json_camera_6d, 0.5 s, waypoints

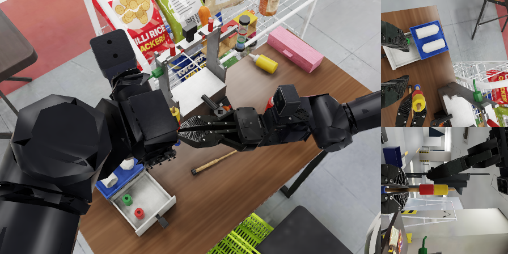R -20 11 651, -97 4 -24, -16 -86 49, 7. L -79 30 588, -11 16 98, 92 -35 16, 45. Camera 774, -1 -49 -87
{"right": {"position": [-0.020, 0.011, 0.651], "rotation": [0.189, -0.512, -0.838, -0.161, -0.858, 0.488], "gripper": 0.007}, "left": {"position": [-0.079, 0.030, 0.588], "rotation": [-0.370, -0.923, 0.107, 0.922, -0.350, 0.165], "gripper": 0.045}}

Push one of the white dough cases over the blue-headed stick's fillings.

{"right": {"position": [-0.020, 0.011, 0.651], "rotation": [0.189, -0.512, -0.838, -0.161, -0.858, 0.488], "gripper": 0.000}, "left": {"position": [-0.178, 0.081, 0.678], "rotation": [-0.640, -0.758, 0.126, 0.750, -0.582, 0.314], "gripper": 0.046}}
